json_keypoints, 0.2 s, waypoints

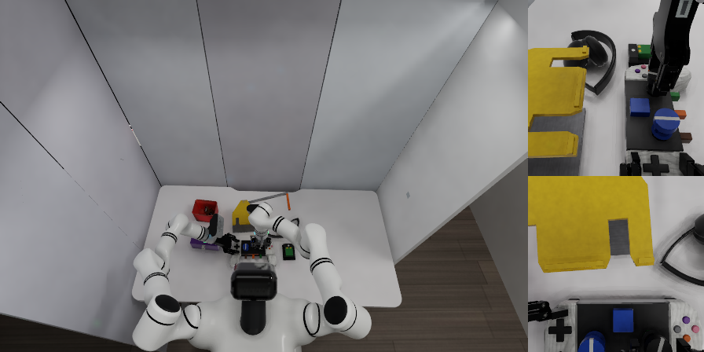R 364 -27 83, 0 0 -100, 0 -100 0, 43. L 372 89 63, 1 -67 -74, -100 -2 0, 46. Camera -121 -16 1337, 57 -2 -82, -1 -100 1
{"right": {"points": [363.7, -27.0, 203.5, 363.8, 4.3, 83.5, 363.7, -58.5, 83.5]}, "left": {"points": [370.9, 169.4, 151.8, 339.1, 87.9, 63.2, 405.0, 89.1, 63.0]}}

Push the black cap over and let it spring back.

{"right": {"points": [363.7, -27.2, 203.4, 362.6, -2.2, 83.4, 365.0, -52.2, 83.4]}, "left": {"points": [370.1, 170.6, 149.7, 338.0, 90.0, 60.5, 404.3, 91.1, 60.2]}}
